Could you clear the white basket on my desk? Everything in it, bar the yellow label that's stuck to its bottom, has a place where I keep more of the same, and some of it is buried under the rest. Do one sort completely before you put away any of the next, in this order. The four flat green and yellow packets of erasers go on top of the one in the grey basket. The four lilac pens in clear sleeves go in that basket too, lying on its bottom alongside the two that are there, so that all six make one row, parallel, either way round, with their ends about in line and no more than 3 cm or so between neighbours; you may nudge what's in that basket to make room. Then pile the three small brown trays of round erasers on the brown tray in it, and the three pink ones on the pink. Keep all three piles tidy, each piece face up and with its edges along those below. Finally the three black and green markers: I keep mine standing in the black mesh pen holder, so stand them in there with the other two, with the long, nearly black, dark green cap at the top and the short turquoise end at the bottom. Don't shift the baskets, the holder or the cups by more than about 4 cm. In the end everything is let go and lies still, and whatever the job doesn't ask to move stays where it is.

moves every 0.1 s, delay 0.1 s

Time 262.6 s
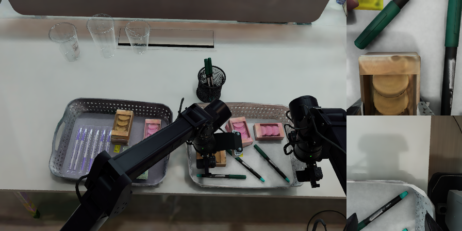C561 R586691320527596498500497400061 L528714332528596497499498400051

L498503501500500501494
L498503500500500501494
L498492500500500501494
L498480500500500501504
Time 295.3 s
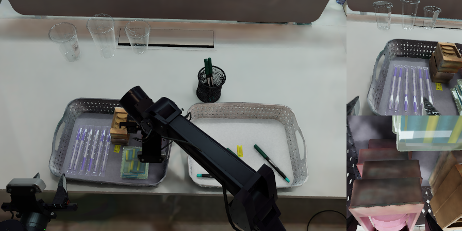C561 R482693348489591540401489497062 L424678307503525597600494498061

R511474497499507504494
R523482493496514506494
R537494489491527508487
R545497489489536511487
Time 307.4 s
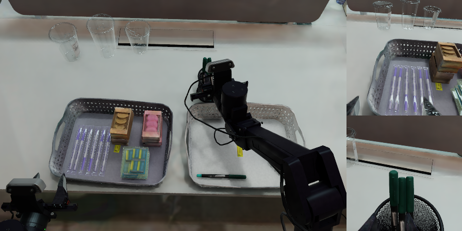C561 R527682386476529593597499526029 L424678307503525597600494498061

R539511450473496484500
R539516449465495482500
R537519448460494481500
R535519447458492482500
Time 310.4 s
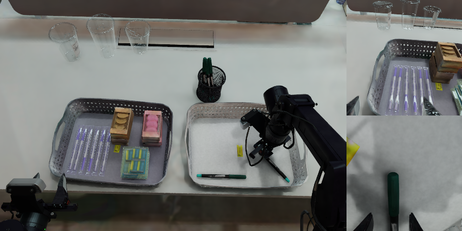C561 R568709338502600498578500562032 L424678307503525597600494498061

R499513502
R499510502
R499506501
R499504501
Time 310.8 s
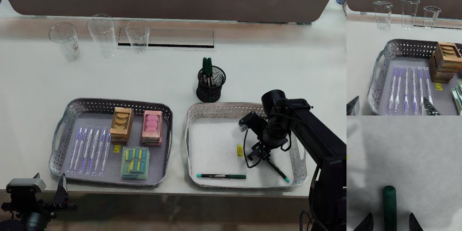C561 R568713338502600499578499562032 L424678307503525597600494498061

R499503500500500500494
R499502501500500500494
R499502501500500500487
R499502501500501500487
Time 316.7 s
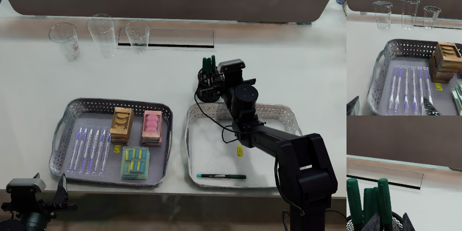C561 R534686397475511596597500525021 L424678307503525597600494498061

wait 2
R503493490
R505487479
R505484465493501508513
R504487457486503516513
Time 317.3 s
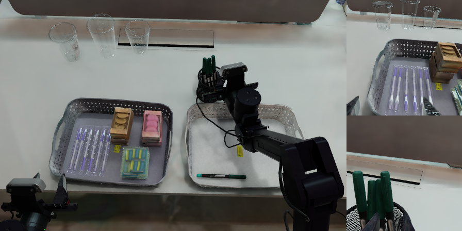C561 R536685391475513596597502525023 L424678307503525597600494498061

R502499453474506523507
R500509452466508526500
R501515453460513525500
R501517455457516523500
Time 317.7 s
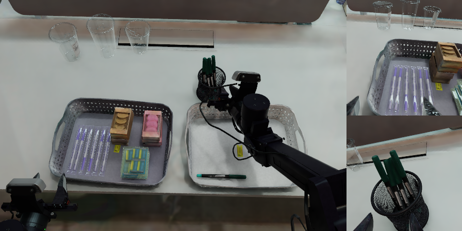C561 R536681374475535590593535512033 L424678307503525597600494498061

R502518456454520520500
R503516456453523517500
R504517455452527513500
R504517453452529510500
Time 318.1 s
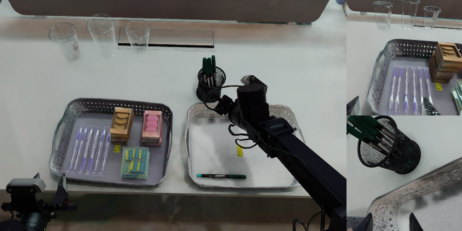C561 R536683360480573565579552466033 L424678307503525597600494498061

R505519450454532506500
R505517448455534504500
R503514446459537501500
R504512443463538498500
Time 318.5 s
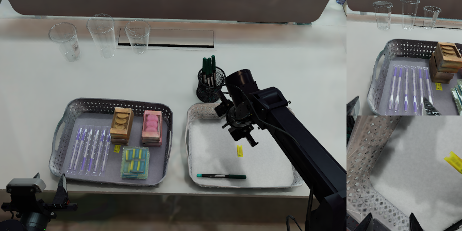C561 R536687346490596524550526418033 L424678307503525597600494498061

R504510442469536495500
R504508444475534494500
R503506454482526494500
R503504463488518495500
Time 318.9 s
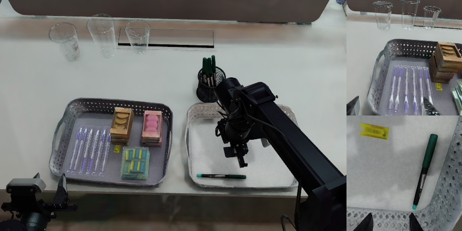C561 R536691328497600493510493401033 L424678307503525597600494498061

R503500478494509496500
R503498488496503497500
R504498493497501498500
R504499493497500498500
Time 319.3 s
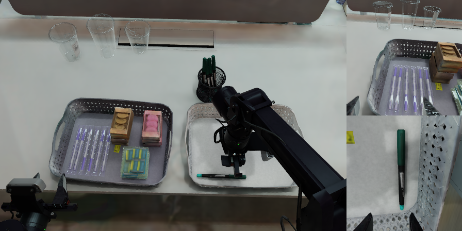C561 R536691323498599488499488401033 L424678307503525597600494498061

R504499494497500498500
R504499494497500498500
R503499495
R502499497
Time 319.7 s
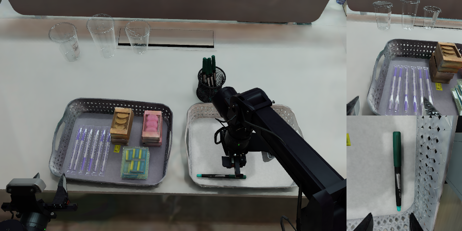C561 R536691322499599486498486401033 L424678307503525597600494498061

hold
hold
hold
hold
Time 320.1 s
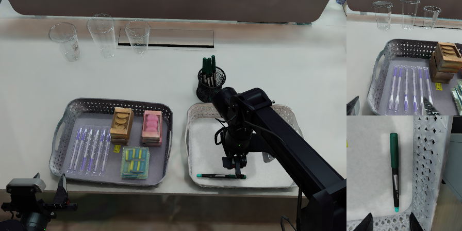C561 R537691321500599485498485401033 L424678307503525597600494498061

R505509499500500500494
R510517497500500500494
R516530495501499500500
R518538495502498500500
R515538499502497500500
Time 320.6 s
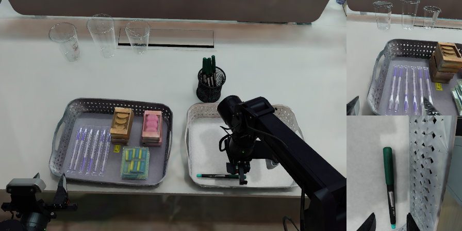C561 R541699318500599483497483401028 L424678307503525597600494498061

R509534502503497501500
R504526503502498501500
R501520502
R500514502
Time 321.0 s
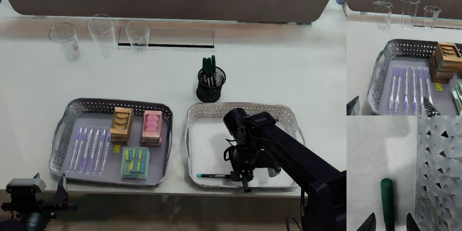C561 R545710318500599485498485401028 L424678307503525597600494498061

R500510501
R500506501
R500504500
R500503499500499500494
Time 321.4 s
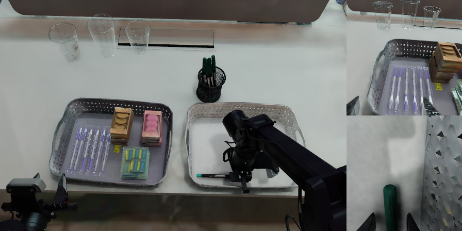C561 R545713318499599485499485401028 L424678307503525597600494498061

R500503499500499500494
R500503500500499500487
R500502500500499500487
R500502500500499500490
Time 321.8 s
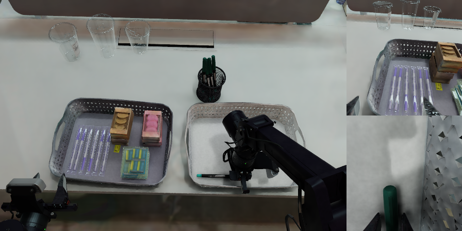C561 R545713318499599485499485401015 L424678307503525597600494498061

R500502499500500500492
R500501499500500500493
R500501500500500500495
R500501500500500499504
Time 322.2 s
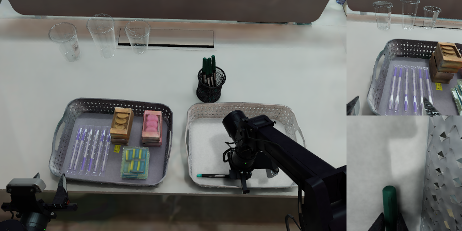C561 R545713318499599486499486401011 L424678307503525597600494498061

R500490500
R500478500
R500462503
R499450506
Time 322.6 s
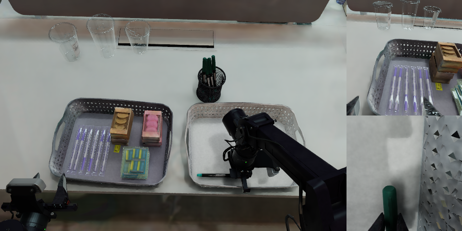C561 R545709319500599485500485401011 L424678307503525597600494498061

R499456505
R500467503
R501482500
R501492499
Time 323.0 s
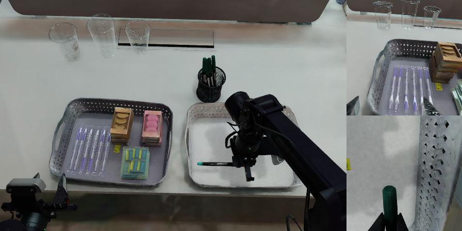C561 R544695322500599486500486401011 L424678307503525597600494498061

R501497498
R500497499
R500496500
R500496500
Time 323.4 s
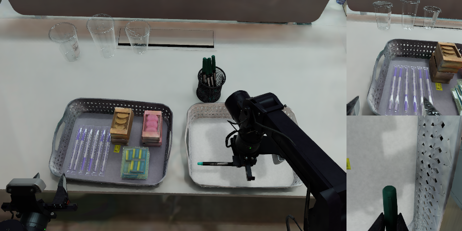C561 R544695321500599485500485401011 L424678307503525597600494498061

R500497500
hold
hold
hold
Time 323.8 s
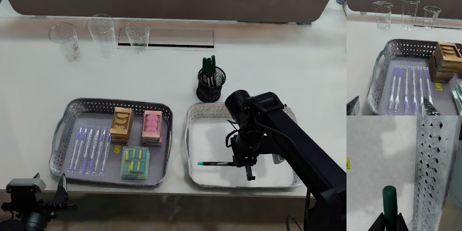C561 R544694321500599485500485401011 L424678307503525597600494498061

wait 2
R498494509502496502500
R495489519504492503500
R492483531510482504500
R490480538514475504500
R490477543520469503500
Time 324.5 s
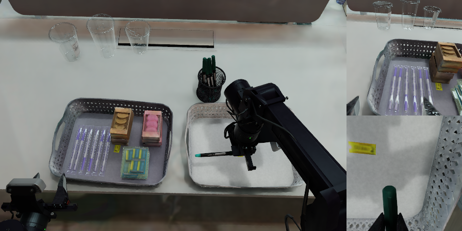C561 R541688329498600494514494401011 L424678307503525597600494498061

R489478544525465503500
R489478543530464500500
R489475544535464499500
R489476544539466495500
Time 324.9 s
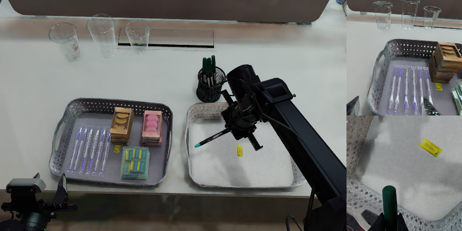C561 R538681343491597523552524418011 L424678307503525597600494498061

R488475544542468493500
R488473544544471490500
R488470545546474488500
R488467546546477485500
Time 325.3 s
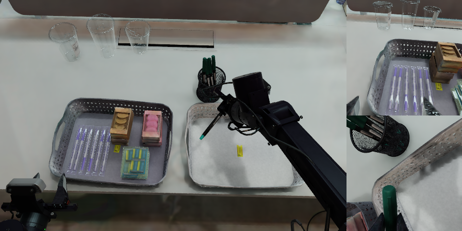C561 R535675356483578561579548462011 L424678307503525597600494498061

R487463546546479483500
R487460547545483480500
R487461548543486477500
R487464548537490477500
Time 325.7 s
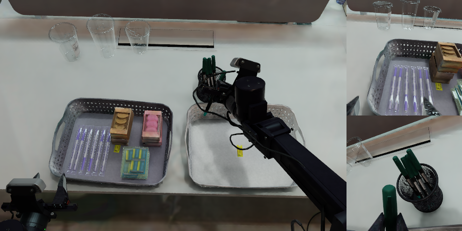C561 R530666372477543587593537507011 L424678307503525597600494498061

R487464548533492477500
R490475540526495482500
R492489531519497487500
R496516517511499493500
